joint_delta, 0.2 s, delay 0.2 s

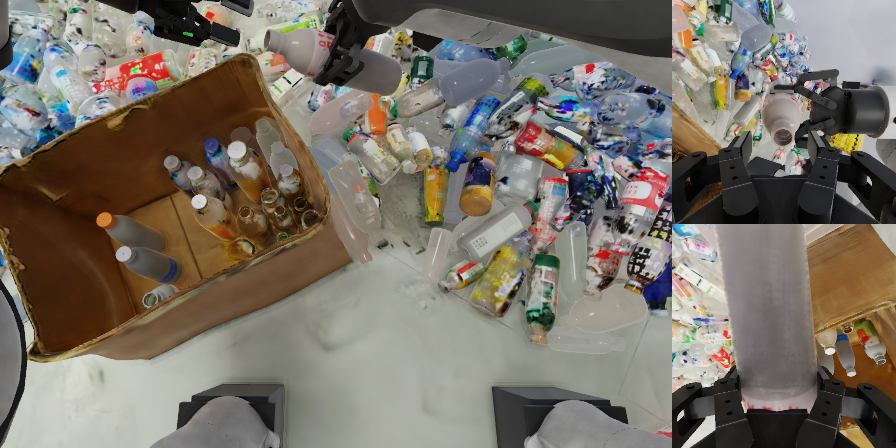R joints 22 18 11 -103 31 135 59, 558 132 476, 3 52 -86, -100 3 -2, 53. L joints -8 11 25 -108 -59 88 -11, 560 244 544, -3 -86 -50, -1 -50 86, 52. Camera 172 104 938, 29 2 -96, 1 -100 -1

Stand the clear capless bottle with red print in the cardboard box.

R504501496512486473522461 L501500500500499499500501
